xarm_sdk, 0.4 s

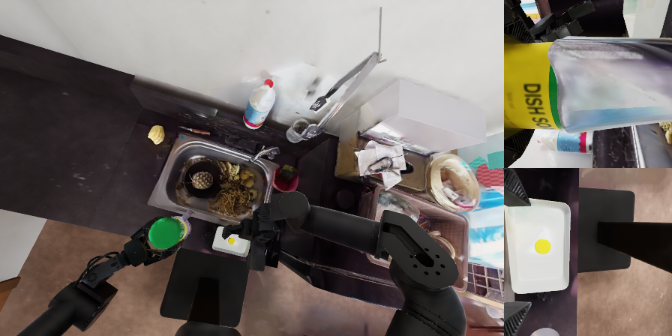R 225 -34 122, -37 21 -91, 4 98 21, 103. L 230 181 194, 70 -71 0, 71 70 1, 84. Camera 295 59 900, 28 -11 -95, 22 -96 17
right.set_servo_cartesian([224.6, -34.3, 122.5, 166.8, -21.4, -177.2])
right.set_gripper_position(847)
left.set_servo_cartesian([230.3, 181.2, 194.3, 98.1, 89.3, 52.7])
left.set_gripper_position(690)

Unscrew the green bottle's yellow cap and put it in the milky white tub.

right.set_servo_cartesian([224.5, -34.1, 122.5, 166.8, -21.4, -177.3])
right.set_gripper_position(846)
left.set_servo_cartesian([227.9, 181.7, 187.3, 145.3, 89.0, 100.4])
left.set_gripper_position(850)
